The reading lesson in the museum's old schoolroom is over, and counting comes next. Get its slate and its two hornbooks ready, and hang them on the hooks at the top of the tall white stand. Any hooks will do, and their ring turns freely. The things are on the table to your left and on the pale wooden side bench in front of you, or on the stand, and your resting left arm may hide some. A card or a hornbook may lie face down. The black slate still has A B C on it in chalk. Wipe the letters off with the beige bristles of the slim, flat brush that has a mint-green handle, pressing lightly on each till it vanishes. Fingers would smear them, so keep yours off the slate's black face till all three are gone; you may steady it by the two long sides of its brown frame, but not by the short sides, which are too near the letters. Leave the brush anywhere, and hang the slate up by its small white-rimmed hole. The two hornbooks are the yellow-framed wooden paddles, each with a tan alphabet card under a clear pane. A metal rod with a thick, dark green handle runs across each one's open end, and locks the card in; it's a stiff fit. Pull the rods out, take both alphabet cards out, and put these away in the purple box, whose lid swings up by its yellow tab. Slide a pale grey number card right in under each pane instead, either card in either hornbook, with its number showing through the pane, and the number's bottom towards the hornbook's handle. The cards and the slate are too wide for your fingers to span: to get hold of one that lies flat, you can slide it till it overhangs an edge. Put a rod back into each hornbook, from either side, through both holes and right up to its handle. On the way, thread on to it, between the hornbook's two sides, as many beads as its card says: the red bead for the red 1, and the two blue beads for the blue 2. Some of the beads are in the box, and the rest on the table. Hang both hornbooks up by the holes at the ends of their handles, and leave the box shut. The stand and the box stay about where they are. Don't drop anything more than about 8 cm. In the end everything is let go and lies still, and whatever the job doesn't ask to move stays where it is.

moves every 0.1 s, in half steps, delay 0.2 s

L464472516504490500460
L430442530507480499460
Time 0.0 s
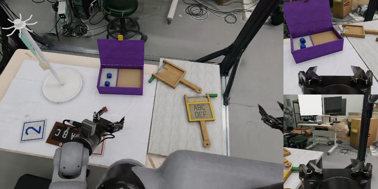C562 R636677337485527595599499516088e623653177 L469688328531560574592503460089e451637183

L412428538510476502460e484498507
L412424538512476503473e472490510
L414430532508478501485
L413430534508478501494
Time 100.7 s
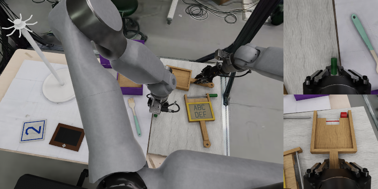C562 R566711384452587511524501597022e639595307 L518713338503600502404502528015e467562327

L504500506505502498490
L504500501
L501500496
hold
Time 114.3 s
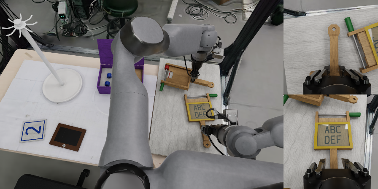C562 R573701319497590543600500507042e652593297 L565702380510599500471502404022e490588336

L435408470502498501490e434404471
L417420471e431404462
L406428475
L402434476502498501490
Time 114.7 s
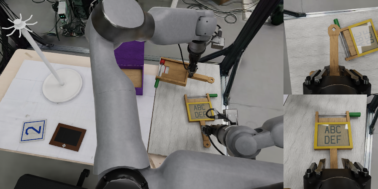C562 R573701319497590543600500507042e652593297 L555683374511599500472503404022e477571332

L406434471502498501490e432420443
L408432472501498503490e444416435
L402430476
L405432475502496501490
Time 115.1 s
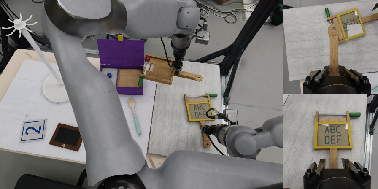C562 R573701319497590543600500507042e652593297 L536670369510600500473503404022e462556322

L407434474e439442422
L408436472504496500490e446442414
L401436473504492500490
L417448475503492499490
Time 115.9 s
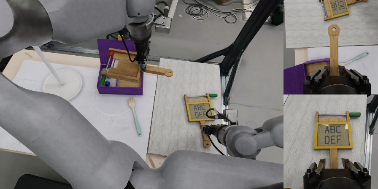C562 R573701319497590543600500507042e652593297 L500648358510599504481505402022e437541293

L447470481504490495490
L439466480504488495490
L460476486503490497490e482492448
L460476486506490496490e484490442
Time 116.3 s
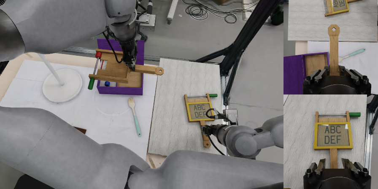C562 R573701319497590543600500507042e652593297 L489642355511599507487508401022e431540281

L445472482507488494490
L437468479507484492490
L460476486504490495490
L463478485505488493490e491496442
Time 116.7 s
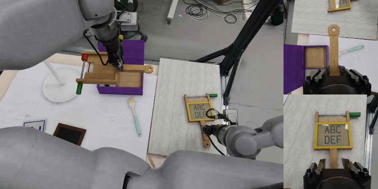C562 R573701319497590543600500507042e652593297 L479637351514598511496512401022e425540269

L447474481507484492490e490498423
L434470478507480492490
L458478485505488493490
L460480486507486494490
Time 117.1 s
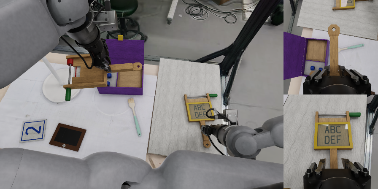C562 R573701319497590543600500507042e652593297 L468633348517597516507515401022e421542255

L447478481508480490490e505498422
L436474477509478488490e513494413
L457482485506486496490
L462484487507486494490
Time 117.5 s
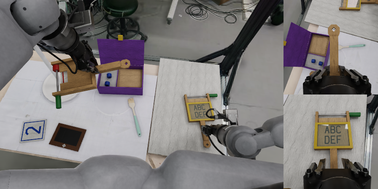C562 R573701319497590543600500507042e652593297 L458629344521595523520519404022e419544242

L450480480508480490490
L438474477509476488490
L437474479509476488490
L435474480511476489490e523502436
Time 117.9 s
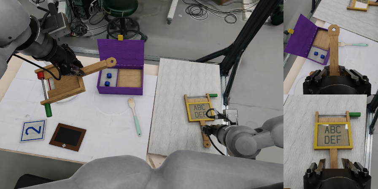C562 R573701319497590543600500507042e652593297 L448626340522593529533521408022e421545229

L437474479511478489490e526500441
L433476480509476488490
L432478481510476487490
L436478483512478487490
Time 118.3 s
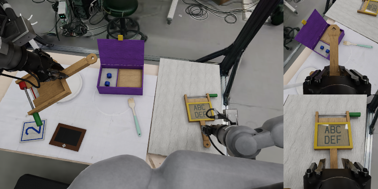C562 R573701319497590543600500507042e652593297 L435621335524589539549524416022e425546217

L435480485512478487490
L430482487512478486490
L434484488512480486490
L434488493513482484490
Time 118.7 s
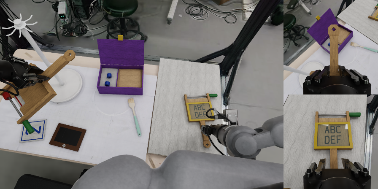C562 R573701319497590543600500507042e652593297 L422618331525584549563524426022e428550208

L431490496516482481490
L437494496513484484490e496518490
L436500503514486482490e487520499
L432504509517486479490
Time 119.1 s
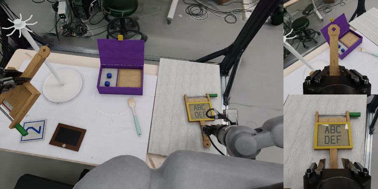C562 R573701319497590543600500507042e652593297 L408617329528576559575522437022e427555204

L441506507514488482490
L445510513516494481490
L444516523522496477490
L449518519516494481490
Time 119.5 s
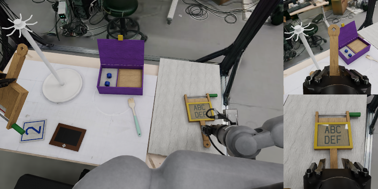C562 R573701319497590543600500507042e652593297 L397618330532565569582517445022e423561205

L452520522516496481490
L449522531522498477490
L455524525516498483490
L454522524517498483490e470538544
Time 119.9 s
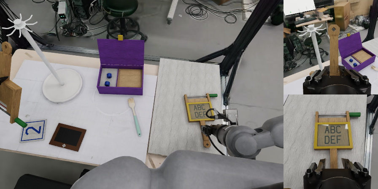C562 R573701319497590543600500507042e652593297 L387623335540550577585512449022e416571210

L449522531524500477490
L456530523514498482490
L470522533512498487490
L483514543513498488490
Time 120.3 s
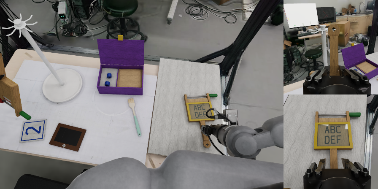C562 R573701319497590543600500507042e652593297 L379629340546533582586506450022e409580220

L491518544511500489490
L493508527507500492490
L498502521
L506498522
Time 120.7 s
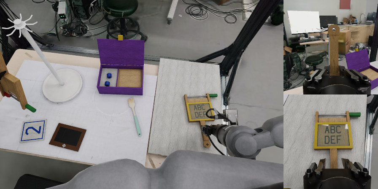C562 R573701319497590543600500507042e652593297 L376633347548524585587502450022e405587228

L513496522
L516496519
L513496516
L511496515
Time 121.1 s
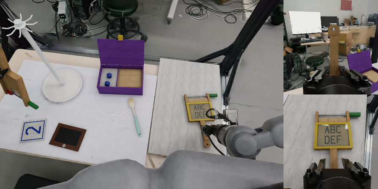C562 R573701319496590543600500507042e652593297 L376634351547523585587502451022e405588230

L509496514
L509496514
L509496514
L507494509
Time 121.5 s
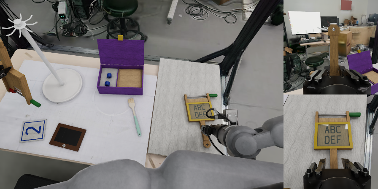C562 R573701319496590543600500507042e652593297 L377634353547523585587502451022e405588231

L504494506
L503494503
L503494503
L503494503
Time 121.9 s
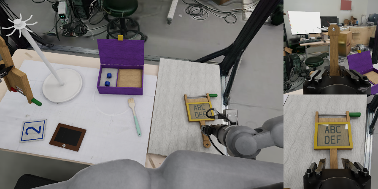C562 R573701319496590543600500507042e652593297 L378634354547523585587502451022e405588231

L503494503
L503494503
L500494504
L500494504
L501494503
L501494503
L501494503
L501496503
L502496501
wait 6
L502502512
L506506522
L512508524
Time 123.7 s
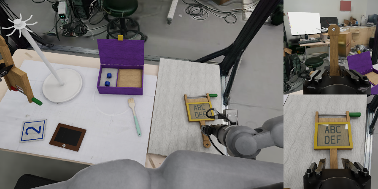C562 R573701319496590543600500507042e652593297 L379634355547522585587502451022e405588231

L513508520
L514510519
L516510519
L516512524509502493490
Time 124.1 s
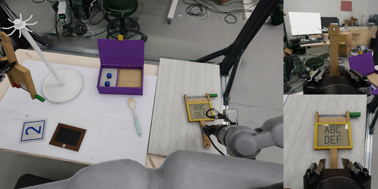C562 R573701319496590543600500507042e652593297 L380635359547522585587502451022e404588234

L518512525517500490490
L515516521514500491490
L507510509509500495490
L505508509509500495490
